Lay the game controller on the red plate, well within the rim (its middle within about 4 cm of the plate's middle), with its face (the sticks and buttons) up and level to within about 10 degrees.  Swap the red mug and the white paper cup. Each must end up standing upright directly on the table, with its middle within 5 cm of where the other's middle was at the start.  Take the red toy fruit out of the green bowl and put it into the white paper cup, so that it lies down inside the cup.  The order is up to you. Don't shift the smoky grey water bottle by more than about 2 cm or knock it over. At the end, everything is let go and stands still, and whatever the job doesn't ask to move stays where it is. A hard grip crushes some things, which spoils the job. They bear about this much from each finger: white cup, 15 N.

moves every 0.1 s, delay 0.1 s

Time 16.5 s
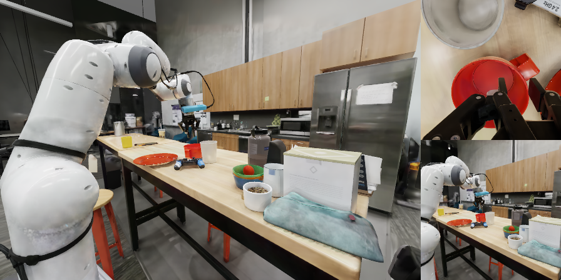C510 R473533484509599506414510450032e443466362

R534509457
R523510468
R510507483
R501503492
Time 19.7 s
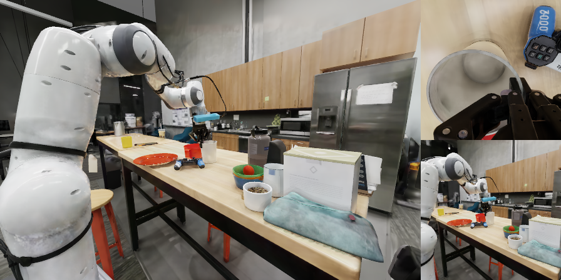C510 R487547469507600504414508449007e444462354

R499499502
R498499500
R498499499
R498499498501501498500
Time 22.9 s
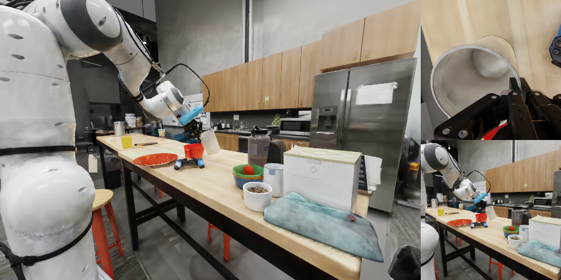C510 R486537469547584527428554457007e430454339

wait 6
R500495495500501501500
R500490488500503502500
R501487469499504503500
R501487450498504503500
R501489431497505504500
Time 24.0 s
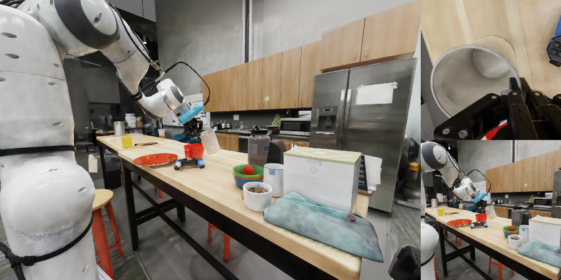C510 R486535467545585526425552460007e428453337

R500490418496506504500
R499492412496506504500
R498492410496506503500
R497494410496505503500
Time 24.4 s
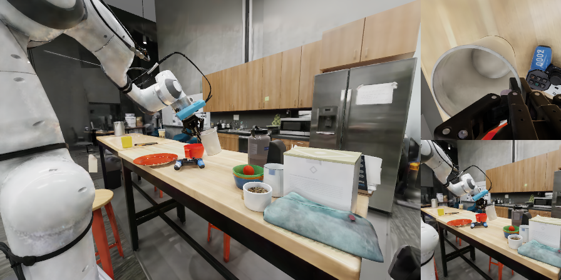C510 R488532447542588522420547463007e420452323

R495495410496505503500
R495497413497504504500
R494499416497504504500
R495510435496503507500
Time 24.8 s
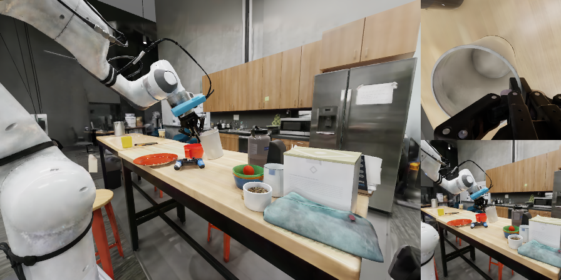C510 R489530422540590516416543467007e410453307

R495521454495502511500
R497531476493500516500
R500537491492500520500
R502533499493499517500
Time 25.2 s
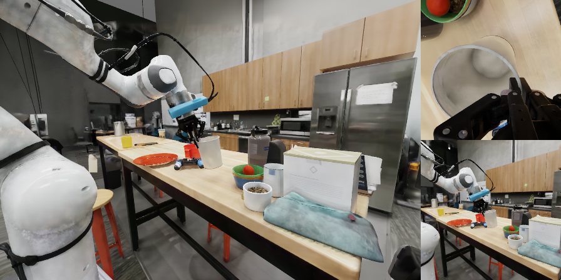C510 R488535408530595512411532468007e407456298

R505529504493499513500
R505521507494499508500
R504515507495499506500
R503508506497499504500
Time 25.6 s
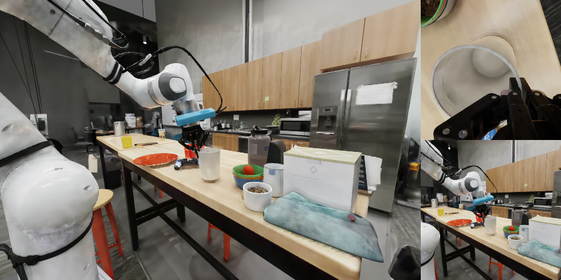C510 R488545407518598508408520466007e413454303

R504503505497499502500
R504499505
R504498505
R504499504
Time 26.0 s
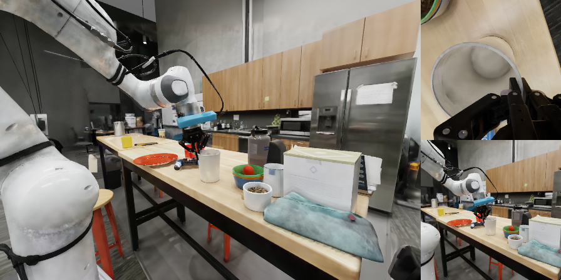C510 R488546407516598507408518466007e414453304

R504499504
R504499503
R503500503
R502500502499500501525
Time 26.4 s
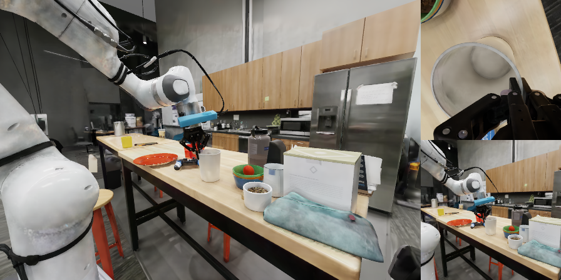C510 R489546408516599506408517465007e415453306

R501500500500500500525
R500500499500500500523
R499500498500500500512
R499500498
